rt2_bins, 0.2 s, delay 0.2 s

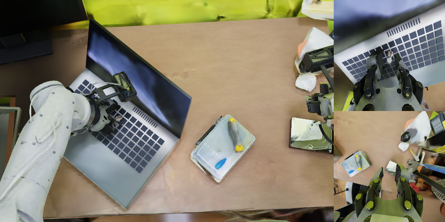R 446 -394 199, 50 5 -86, 9 -100 0, 33. L 546 70 63, 13 -42 -90, -96 -29 0, 28. Camera 189 12 1085, 32 -7 -94, -22 -97 0

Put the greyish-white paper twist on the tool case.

0 128 128 128 128 128 128 185 128 128 128 128 128 128 255
